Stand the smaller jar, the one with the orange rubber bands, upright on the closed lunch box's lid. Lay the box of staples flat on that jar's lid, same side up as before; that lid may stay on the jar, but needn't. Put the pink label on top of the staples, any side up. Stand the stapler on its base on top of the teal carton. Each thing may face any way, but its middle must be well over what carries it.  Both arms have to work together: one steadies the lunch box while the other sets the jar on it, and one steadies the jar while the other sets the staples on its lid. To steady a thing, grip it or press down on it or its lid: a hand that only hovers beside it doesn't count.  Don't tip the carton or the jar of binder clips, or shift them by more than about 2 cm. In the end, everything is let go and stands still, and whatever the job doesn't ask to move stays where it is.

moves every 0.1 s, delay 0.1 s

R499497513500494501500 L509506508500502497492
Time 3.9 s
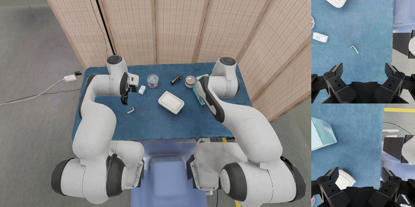C561 R568723374500600497500497400085e567636259 L446721381500600501496501400085e441636262

R499493526500488502500 L519512516499503495492
R498490541500481504500 L531519526499506492484
R497489551499477505500 L539525533498507490490
R496491557498475505500 L545531536497508488482
R496493560497475505500 L548534537496509487490
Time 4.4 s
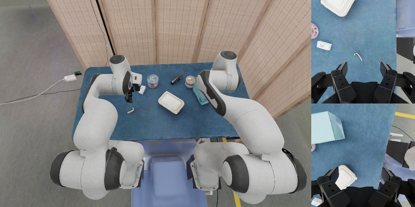C561 R568719383498600499517500401085e568634265 L454724386507600501491502400065e441634269

R494497560496475505500 L551536535496509486484
R493499560496474506500 L553537532496509486492
R491503559495474506500 L555538529496509487485
R491504557495475506500 L557538526496510487492
R490507555494475505500 L556538524496509487487
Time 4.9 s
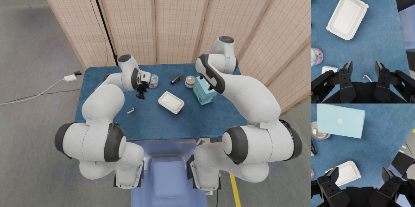C561 R566717402494600497546500411085e570629286 L472736396523597496481501402043e441629289

R489508553494476505500 L555538523496509488493
R488510551494476505500 L551538523496509488486
R487512550494477505500 L549538523496508489491
R488514548493477505500 L545539524497508489482
R489516548493477505500 L543540524497508490489
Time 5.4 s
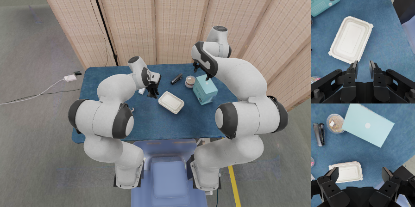C561 R562719420492599492570500429085e568630308 L492748401537592488470500404023e446629308

R490520547493476504500 L538541524497507491480
R490523546493476504500 L535542523497507492489
R491527544493476504500 L527542520498505494488
R491529543493476504500 L520542516499503495500
R491531542493476504500 L512531512500502497500
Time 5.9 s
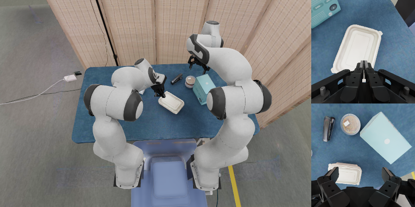C561 R559727435493599484588499452085e565636327 L503761407544588481463499407001e452634325

R492532540493476504500 L507520508
R493534539493476503500 L505510507
R496535537493476503500 L504504506
R498536536494477502500 L504502505
R501537535494477501500 L503503504
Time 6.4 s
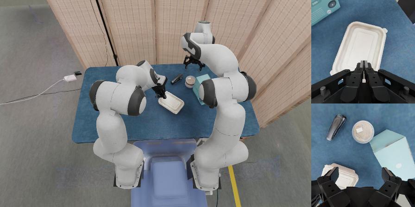C561 R555738447495597477598500479085e563647345 L505766409545587480462499408001e455637331

R503537532494478500500 L503504503
R504536531494478500500 L502504502
R504534529494479500500 L501503501
R504533528494480500500 L500502501
R504531527495482499500
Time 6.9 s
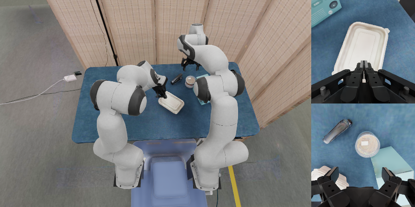C561 R555751456501596471600500505085e561661358 L506767409546587481461500408001e455637332

R503529526495483499500
R503527524496484499500
R503526523496485499500
R503526521496486499500
R503526519497486499500
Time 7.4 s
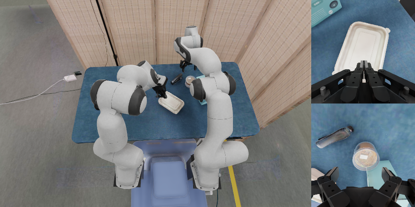C561 R555761463508595468597500524085e560675367 L506767410546587481461500408001e455638332

R504529517497487499500
R504532514497488499500
R505532507497491499500
R505532502498494499500
R504522499499496499500
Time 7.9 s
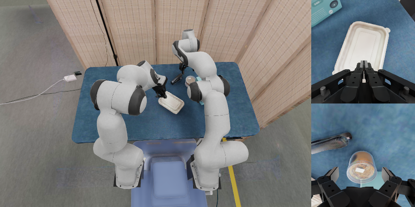C561 R555772467512594467593501536085e559688372 L506767410546587481462500408001e455638332

R503512501500497499500
R502504502
R502501502
R502501502
R502501502
